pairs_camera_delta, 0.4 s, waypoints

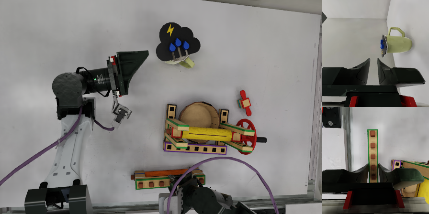R 31 237 643, -80 -2 61, -1 -100 -5, 31. L -45 -122 530, 97 -18 15, -17 -7 98, 22. Camera 702, 16 5 -98

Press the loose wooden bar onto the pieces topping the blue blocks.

R: position x=+0 y=+0 z=+0 rotation rx=+0.0 ry=-0.1 rz=+0.0 grip=+17 | L: position x=+0 y=+0 z=+0 grip=+1
